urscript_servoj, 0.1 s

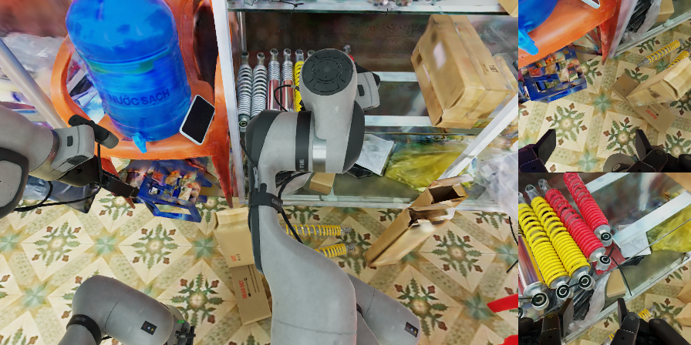R joints -33 -58 29 -126 16 107 29, 395 -221 606, 52 -25 -82, -58 -81 -13, 54. L joints -25 -67 19 -136 4 87 18, 254 284 539, 22 -30 -93, -55 -82 13, 89. Camera -119 -43 1143, 56 0 -83, -1 -100 -1
servoj([-0.5723, -1.0053, 0.5112, -2.1983, 0.2731, 1.8696, 0.5046]) # right
rq_move(99) # right
servoj([-0.4363, -1.1657, 0.3234, -2.3659, 0.0664, 1.5228, 0.3107]) # left
rq_move(0) # left

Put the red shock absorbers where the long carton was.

servoj([-0.5400, -0.9450, 0.4824, -2.2768, 0.2720, 2.0844, 0.3722]) # right
rq_move(100) # right
rq_move(1) # left
